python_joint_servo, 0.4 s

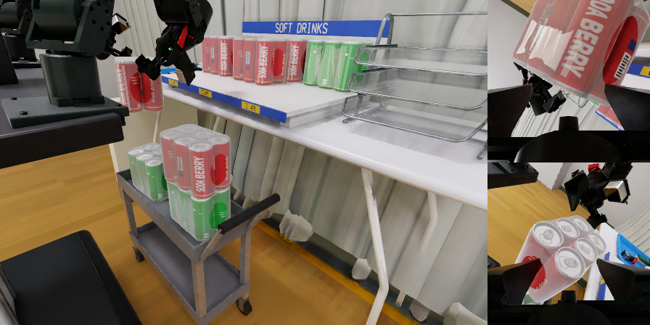R joints 30 112 46 20 -58 102, 249 67 128, -14 91 -38, 80 33 50, 86. L joints 33 116 44 -57 64 108, 233 221 123, 24 -91 -35, 81 39 -44, 86. Camera -86 -667 205, 61 65 -45, 73 -68 2
right.servo_j([0.528, 1.946, 0.800, 0.352, -1.019, 1.777])
right.gripper.move(0.086)
left.servo_j([0.576, 2.023, 0.773, -0.995, 1.125, 1.890])
left.gripper.move(0.086)

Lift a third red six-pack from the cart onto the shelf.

right.servo_j([0.549, 1.813, 0.908, 0.273, -1.054, 1.799])
left.servo_j([0.533, 1.901, 0.810, -1.335, 1.110, 1.916])
